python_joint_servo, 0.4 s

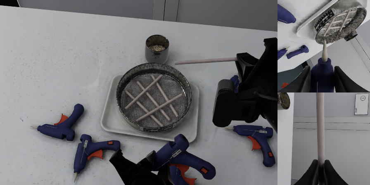R joints 10 77 -47 -55 -17 -33, 401 -175 293, 91 32 -25, 24 7 97, 6. L joints -83 102 -65 67 62 92, 220 -43 169, 84 -10 -54, 40 79 47, 30. Camera 4 -47 718, 56 10 -82, 17 -98 0
right.servo_j([0.171, 1.352, -0.826, -0.962, -0.291, -0.571])
right.gripper.move(0.006)
left.servo_j([-1.449, 1.781, -1.127, 1.169, 1.074, 1.605])
left.gripper.move(0.030)

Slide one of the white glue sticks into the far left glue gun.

right.servo_j([-0.054, 1.134, -0.655, -1.127, -0.713, -1.178])
right.gripper.move(0.000)
left.servo_j([-1.452, 1.787, -1.122, 1.173, 1.084, 1.604])
left.gripper.move(0.000)
